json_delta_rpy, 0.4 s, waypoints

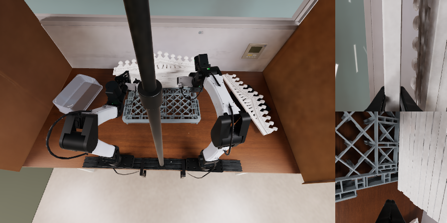R 398 -159 241, 49 16 -86, 86 8 50, 0. L 440 210 273, 100 -8 2, 2 -3 -100, 12. Camera -145 -47 863, 50 2 -86, 5 -100 0

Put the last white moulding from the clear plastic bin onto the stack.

{"right": {"position": {"x": 0.1, "y": 0.3, "z": 0.0}}, "left": {"position": {"x": 3.8, "y": -1.4, "z": -30.6}, "rotation": {"roll": 1.0, "pitch": 2.0, "yaw": -0.1}, "grip": 0.00}}
